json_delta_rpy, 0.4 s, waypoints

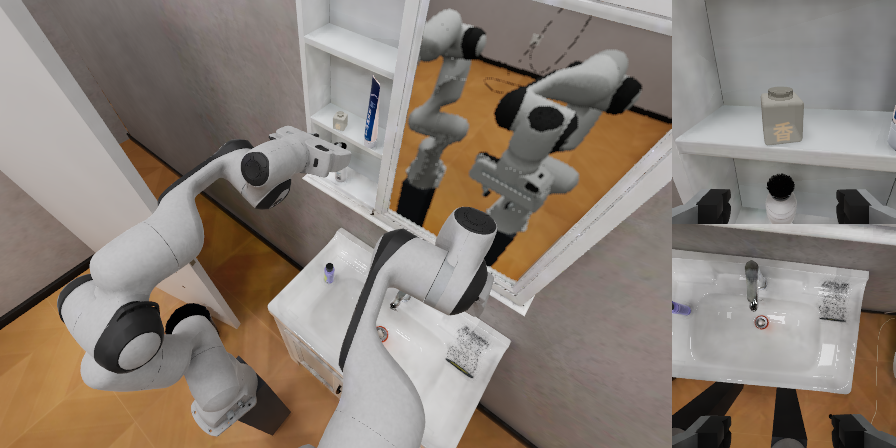R 433 -153 515, -4 -1 -100, 11 -99 0, 54. L 572 285 649, 91 12 -39, 13 -99 -1, 58. Camera 49 -179 1224, 46 38 -81, 63 -77 0

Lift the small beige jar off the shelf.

{"right": {"position": {"x": 29.3, "y": 18.5, "z": 58.5}, "rotation": {"roll": -0.2, "pitch": 1.3, "yaw": 1.6}, "grip": 0.70}, "left": {"position": {"x": -6.1, "y": 16.1, "z": 58.2}, "rotation": {"roll": -1.0, "pitch": 1.6, "yaw": -10.1}, "grip": 0.76}}
